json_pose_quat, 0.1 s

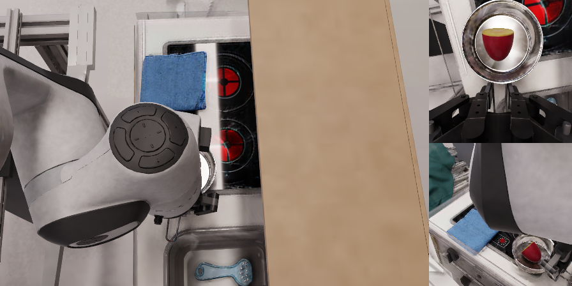R 310 -139 44, 0 1 -100, 98 -18 0, 20. Camera 362 -293 803, 1 32 -95, 100 -4 0
{"arm": {"position": [0.310, -0.139, 0.044], "rotation": [0.002, -0.768, -0.641, -0.003], "gripper": 0.020}}

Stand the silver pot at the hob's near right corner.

{"arm": {"position": [0.313, -0.141, 0.036], "rotation": [0.004, -0.764, -0.645, -0.002], "gripper": 0.000}}
